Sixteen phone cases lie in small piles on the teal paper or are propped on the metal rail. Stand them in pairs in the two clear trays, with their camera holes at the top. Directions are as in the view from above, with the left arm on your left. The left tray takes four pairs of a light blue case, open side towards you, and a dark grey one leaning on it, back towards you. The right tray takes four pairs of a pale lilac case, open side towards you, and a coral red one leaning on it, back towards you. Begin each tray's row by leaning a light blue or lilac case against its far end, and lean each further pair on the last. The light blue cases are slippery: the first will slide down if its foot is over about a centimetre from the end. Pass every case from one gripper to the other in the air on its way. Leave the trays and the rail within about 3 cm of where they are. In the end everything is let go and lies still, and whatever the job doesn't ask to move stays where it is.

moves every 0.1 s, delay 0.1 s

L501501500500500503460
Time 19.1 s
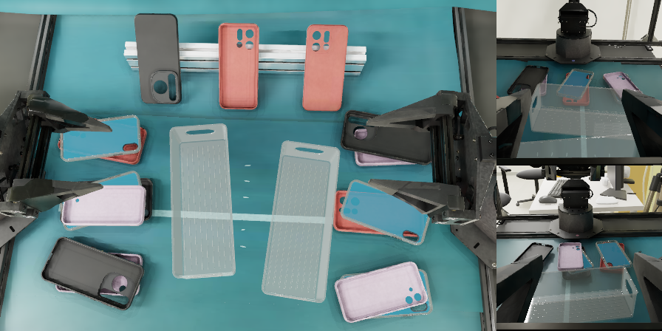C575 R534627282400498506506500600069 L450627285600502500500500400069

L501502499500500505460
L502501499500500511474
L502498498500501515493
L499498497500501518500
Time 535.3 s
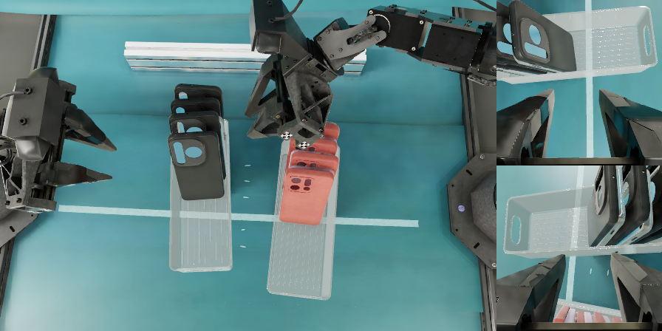C575 R500642298432569475495530595034 L451635285563578501497505400033

R496487501501500504500
R496488502501500504500
R496487501501500504500
R497489503502501503500
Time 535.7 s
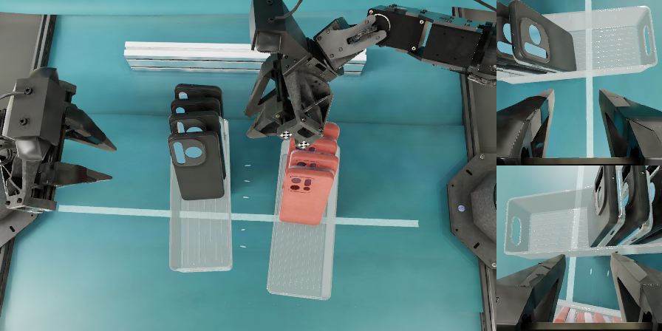C575 R500642298432569475495530595034 L451635285563578501497505400033

R497489502502500503500
R497489502501500503500
R497488501501500503500
R497489502501501503500
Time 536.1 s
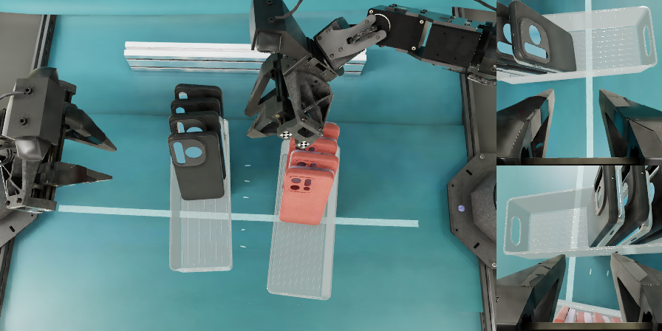C575 R500642298432569475495530595034 L451635285563578501497505400033

R497488502502501503500
R497488502502500503500
R496488501501500503500
R496489501501500503500
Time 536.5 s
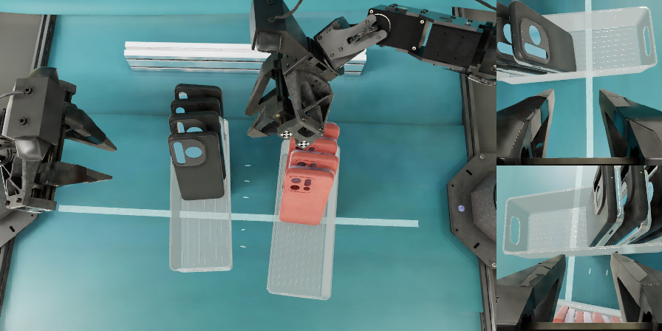C575 R500642298432569475495530595034 L451635285563578501497505400033

R496488502502500504500
R496488502502501503500
R496489502501501503500
R496489501501500503500
R496488502501500504500
R496488501501500504500
R496489501502500503500
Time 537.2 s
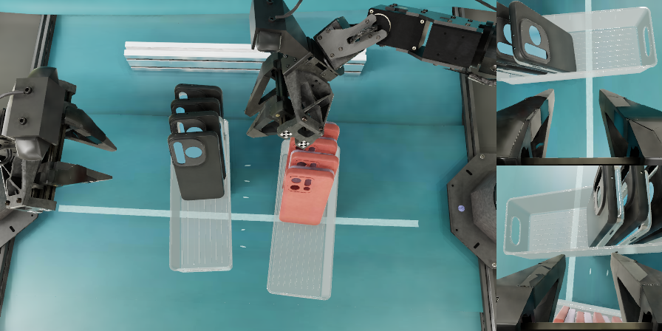C575 R500642298432569475495530595034 L451635285563578501497505400033

R497489501502500503500
R497489502502500503500
R496489501502500503500
R496489501501500503500
R496489501501500503500
R496489502501501503500
R496488501502500503500
R496489502502500503500
R496488501501500503500
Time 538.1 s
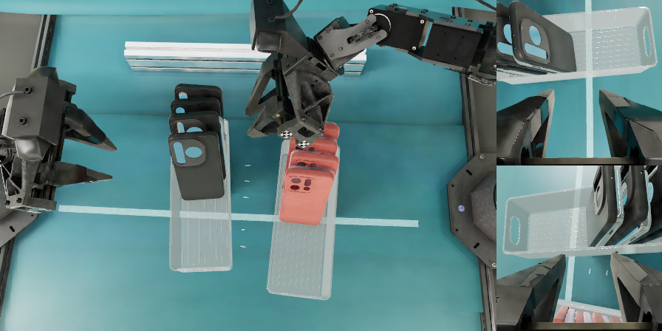C575 R500642298432569475495529595034 L451635285563578501497505400033

R496488501501500503500
R496489501501500503500
R496489501501500504500
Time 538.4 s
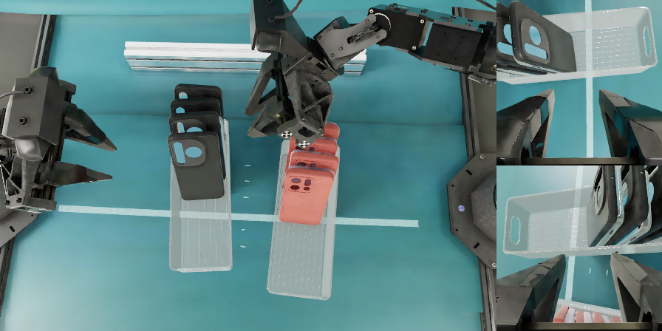C575 R500642298432569475495530595034 L451635285563578501497505400033

done
